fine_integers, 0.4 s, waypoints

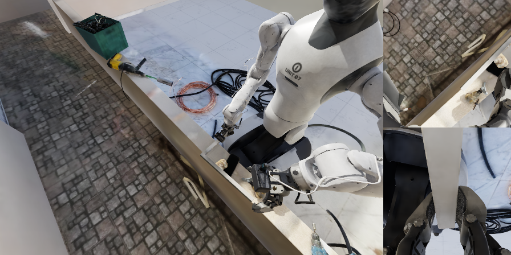R 230 -135 57, -2 2 -100, 25 -97 -2, 26. L 508 259 510, 60 -28 -75, -51 -85 -9, 120. Camera 742 273 1092, -26 -47 -84, -87 49 0
23024,-13541,5737,-30979,-3891,203,2599,50836,25863,50999,27212,-8018,10709,12020

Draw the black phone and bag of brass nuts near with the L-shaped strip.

24924,-30130,5709,-31056,-3799,192,0,46018,18061,37492,27094,-11890,7577,12020
